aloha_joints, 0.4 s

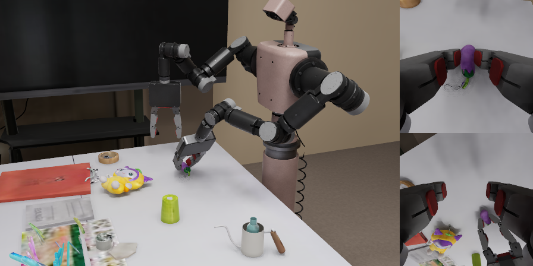R joints -35 93 -127 82 34 -128 -20, 432 -341 122, -1 -4 -100, -91 41 -1, 106. L joints -125 -116 151 -58 -35 57 22, 406 -160 35, 7 -67 -74, -99 -10 0, 32. Camera 995 1675 895, -32 -88 -34, -94 34 0
[-2.180, -2.017, 2.638, -1.007, -0.617, 0.988, 0.376, 0.30, -0.618, 1.623, -2.220, 1.436, 0.590, -2.232, -0.354, 1.00]

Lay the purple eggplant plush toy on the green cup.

[-2.195, -2.011, 2.646, -1.059, -0.606, 1.029, 0.331, 0.30, -0.618, 1.623, -2.220, 1.436, 0.590, -2.232, -0.354, 1.00]
